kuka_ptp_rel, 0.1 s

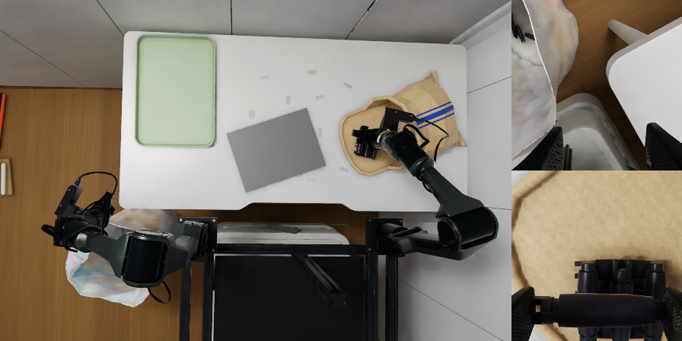R joints 16 100 -50 -13 36 39, 317 -241 86, 23 -5 -97, -21 -98 0, 71. L joints 82 93 -50 -5 51 21, 57 571 115, 6 2 -100, 89 -44 4, 44. Camera 160 190 1116, 4 -6 -100, 2 -100 6

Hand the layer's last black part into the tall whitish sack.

R: PTP_REL {A1 0.79, A2 0.48, A3 -1.64, A4 2.40, A5 1.90, A6 0.26}
R: GRIP(29.8)
L: PTP_REL {A1 -1.89, A2 -0.67, A3 0.13, A4 -1.43, A5 1.04, A6 0.33}
L: GRIP(44.1)
